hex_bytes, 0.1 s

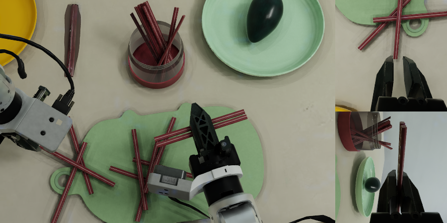R 26 728 279, -29 1 96, -1 -100 1, 2. L -198 781 254, 23 96 -13, -46 -1 -89, 14. Camera 833, -2 93 36, 100 2 0

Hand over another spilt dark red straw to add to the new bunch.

800800800800800800FFF7FE80080D7FA7FC7FBD4E
